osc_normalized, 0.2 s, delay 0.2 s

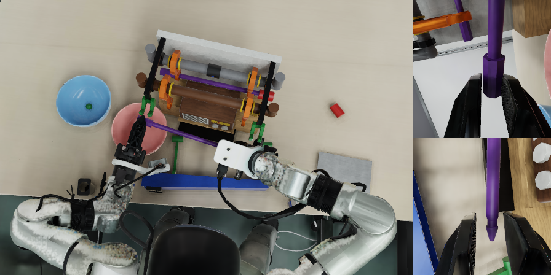R 280 -39 81, 35 48 -80, 94 -19 30, 24. L 309 168 125, 99 -16 3, 6 20 -98, 17. Camera 77 -5 940, 26 3 -97, 13 -99 0

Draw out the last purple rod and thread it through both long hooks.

[-0.030, -0.042, 0.070, 0.000, 0.000, 0.000, 0.41, 0.000, 0.000, 0.000, 0.000, 0.000, 0.000, 0.92]
